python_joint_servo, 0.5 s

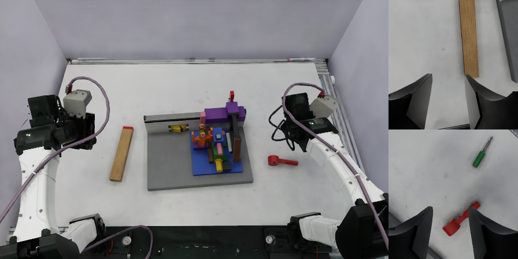R joints 12 71 56 -41 35 48, 301 -325 164, 56 -48 -68, -71 -70 -9, 47. L joints 13 62 62 -53 16 19, 261 332 204, 63 -13 -76, -20 -98 0, 44. Camera -168 9 954, 52 0 -86, -1 -100 0
right.servo_j([0.204, 1.235, 0.974, -0.723, 0.614, 0.837])
right.gripper.move(0.047)
left.servo_j([0.218, 1.080, 1.080, -0.918, 0.272, 0.338])
left.gripper.move(0.044)

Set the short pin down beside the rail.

right.servo_j([0.010, 1.455, 1.062, -0.732, 0.612, 0.985])
right.gripper.move(0.048)
left.servo_j([0.221, 1.104, 1.101, -0.911, 0.245, 0.325])
